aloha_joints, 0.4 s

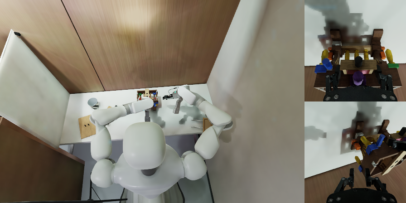R joints 112 41 -127 -76 -34 -45 9, 573 -164 173, 35 48 -81, -18 88 44, 23. L joints -105 6 118 -77 16 -15 -58, 552 -10 132, 49 -2 -87, 4 100 0, 69. Camera -136 -29 1298, 52 -2 -85, -7 -100 -3
[-1.830, 0.110, 2.060, -1.336, 0.275, -0.256, -1.016, 0.98, 1.950, 0.719, -2.213, -1.323, -0.586, -0.778, 0.156, 0.32]

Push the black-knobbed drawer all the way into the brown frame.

[-1.889, 0.161, 2.096, -1.639, 0.413, 0.081, -1.061, 0.41, 2.019, 0.877, -2.248, -1.568, -0.306, -0.565, 0.549, 0.33]
